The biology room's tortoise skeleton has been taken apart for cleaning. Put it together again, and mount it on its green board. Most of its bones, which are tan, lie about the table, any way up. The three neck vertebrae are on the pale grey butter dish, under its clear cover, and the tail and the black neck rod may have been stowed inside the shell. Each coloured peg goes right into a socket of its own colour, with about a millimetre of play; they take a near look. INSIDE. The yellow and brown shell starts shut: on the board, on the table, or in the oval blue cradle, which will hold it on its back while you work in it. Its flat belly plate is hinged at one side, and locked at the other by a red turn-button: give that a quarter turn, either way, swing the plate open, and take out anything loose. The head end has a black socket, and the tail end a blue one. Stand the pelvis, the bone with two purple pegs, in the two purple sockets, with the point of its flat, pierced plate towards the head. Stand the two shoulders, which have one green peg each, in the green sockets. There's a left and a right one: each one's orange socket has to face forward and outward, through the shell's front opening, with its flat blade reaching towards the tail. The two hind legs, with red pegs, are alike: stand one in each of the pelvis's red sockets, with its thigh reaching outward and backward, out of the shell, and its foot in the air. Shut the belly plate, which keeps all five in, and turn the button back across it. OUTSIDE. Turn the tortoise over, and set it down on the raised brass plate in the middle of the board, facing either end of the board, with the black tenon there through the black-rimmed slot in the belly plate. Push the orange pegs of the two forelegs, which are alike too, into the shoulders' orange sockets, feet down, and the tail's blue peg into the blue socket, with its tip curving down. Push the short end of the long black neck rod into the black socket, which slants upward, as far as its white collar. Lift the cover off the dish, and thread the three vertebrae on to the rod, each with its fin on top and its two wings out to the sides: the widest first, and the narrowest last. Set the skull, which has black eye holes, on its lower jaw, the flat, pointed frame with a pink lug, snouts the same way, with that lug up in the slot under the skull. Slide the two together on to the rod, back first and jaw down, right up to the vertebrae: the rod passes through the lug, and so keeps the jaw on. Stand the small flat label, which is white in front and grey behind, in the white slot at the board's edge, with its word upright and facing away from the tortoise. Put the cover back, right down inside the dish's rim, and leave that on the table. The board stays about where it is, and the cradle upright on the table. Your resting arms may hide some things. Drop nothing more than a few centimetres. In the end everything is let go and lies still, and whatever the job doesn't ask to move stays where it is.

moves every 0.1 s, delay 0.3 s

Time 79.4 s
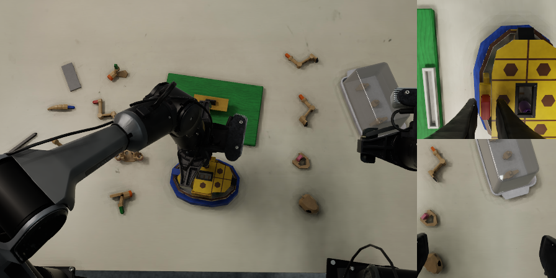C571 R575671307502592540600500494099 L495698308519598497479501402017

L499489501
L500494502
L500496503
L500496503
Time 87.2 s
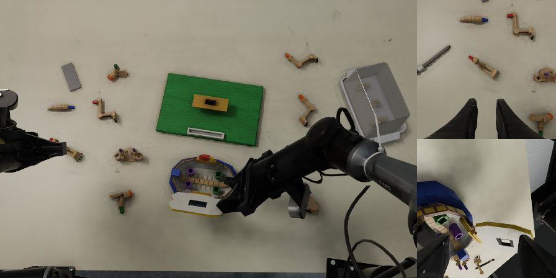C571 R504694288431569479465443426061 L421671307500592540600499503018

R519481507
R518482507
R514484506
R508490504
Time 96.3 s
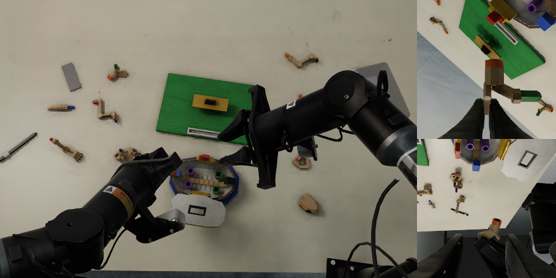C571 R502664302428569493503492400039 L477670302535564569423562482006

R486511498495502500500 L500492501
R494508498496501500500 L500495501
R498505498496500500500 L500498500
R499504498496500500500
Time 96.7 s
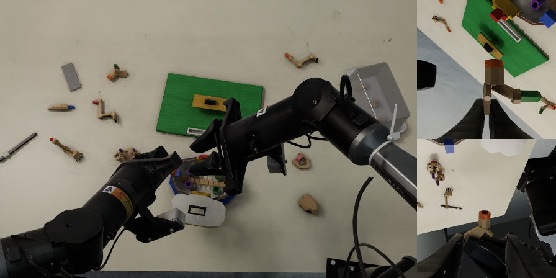C571 R489666298423562486497475403039 L477668302536562570424562484006

R499505498497500500500
R499504498497500500500
R499503498
R500502499
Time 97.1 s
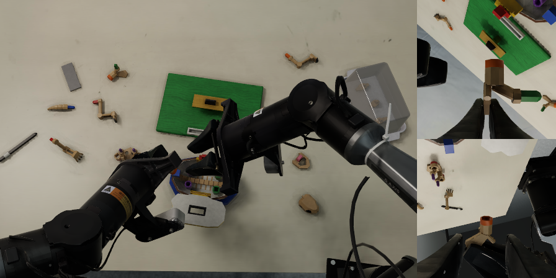C571 R489667298423562486497474403039 L477668302536561570424563484006

R500501498
hold
hold
hold
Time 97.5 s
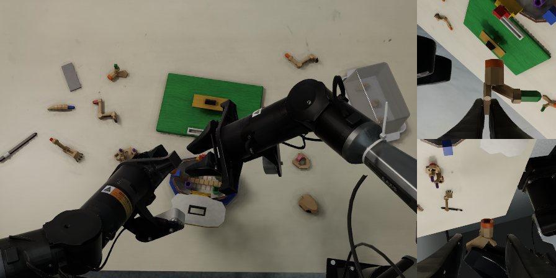C571 R488667298423562486496473404039 L477667302536561570424563484006

hold
hold
hold
R495503499
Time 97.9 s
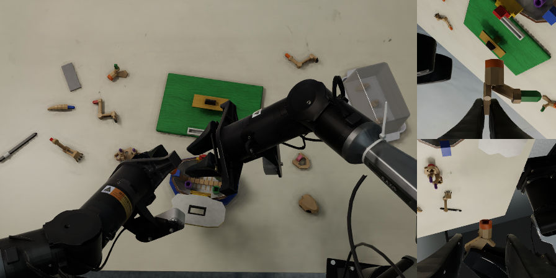C571 R488667298423562485496472404039 L477667302536561570424563484006

R490507498499500499500
R484512497
R481514499
R481513502
R483511502
R489507504
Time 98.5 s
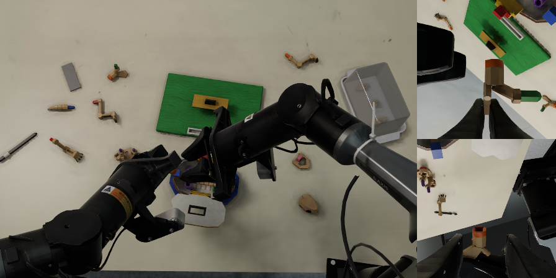C571 R485670295424562482498470405039 L477667302536561570424563484006

R494503504
R497500505
R498499505
R499499505503500500469
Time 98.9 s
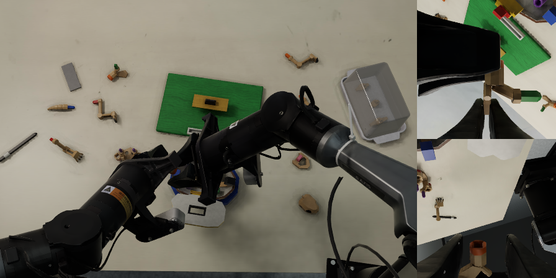C571 R481674295424562482497469405039 L477667302536561570424563484006

R499499505503500500469
R499499504502500500483
R498498500501499500495
R499498500501499500495
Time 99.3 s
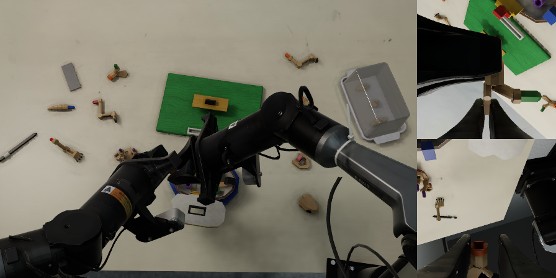C571 R481674295424563483496470405019 L477667302536561570424563484006

R499498500501499500495
hold
hold
hold
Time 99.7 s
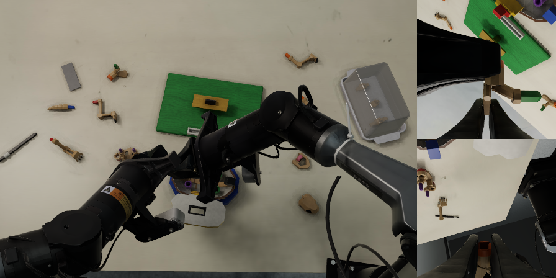C571 R480674296424563484496471405013 L477667302536561570424563484006

hold
L500500501500500500514
L500500501500500500510
L500501500500500500506
hold
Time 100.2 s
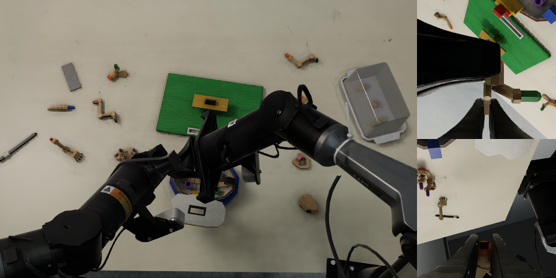C571 R480674296424563484496471404013 L476667303536561571424563484007

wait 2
L498497496
L496493492
L492486484
L488481478
L488483480
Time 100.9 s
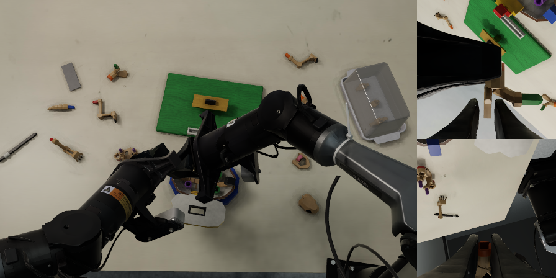C571 R480674296424563484497472404013 L477667302536561571424563484015

L489487484
L493493491
L496496495
L498498498
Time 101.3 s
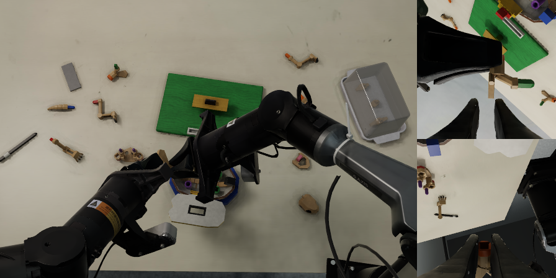C571 R480674296424563484497472404013 L474662296537560571424564485015

L498499498
L498499499
L498499499
hold
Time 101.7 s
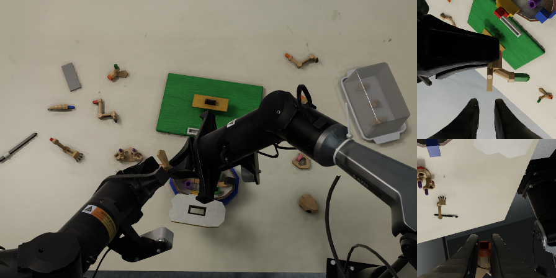C571 R480674296424563484497471404013 L473661295536561571424563485015

hold
hold
hold
hold
R502503498502497498490
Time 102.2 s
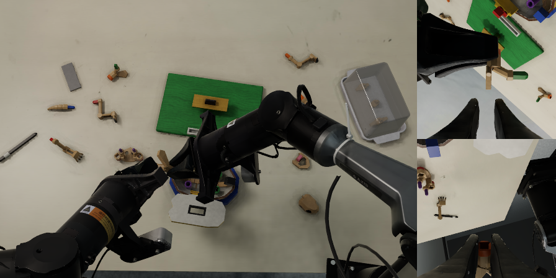C571 R480674296424563483497471404013 L473660295536561571424563484015

R504506496504494495490
R511513494509485489504
R517520493514478483500
R525526498518473478500 L503503500497497496500
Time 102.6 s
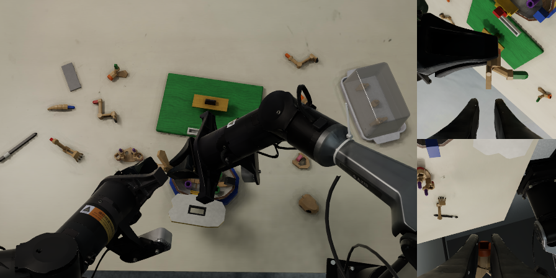C571 R480674295425564483498472404013 L473660295536561571424563484015

R531530503520472474500 L506507500494495491500
R536532513521473472500 L513515500487488481515
R538532520522474471500 L519522500480484473515
R539531528523475471500 L522528499475480468508
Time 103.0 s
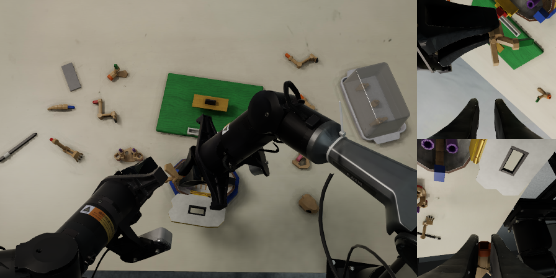C571 R485678293438575478514483403013 L473660295536561571424563484015

R538530533523475472500 L523532499472479467500
R532525533520478476500 L521532498470477468500
R526520532518480479500 L520532497469477468500
R516517524512486486500 L518531497469476469511
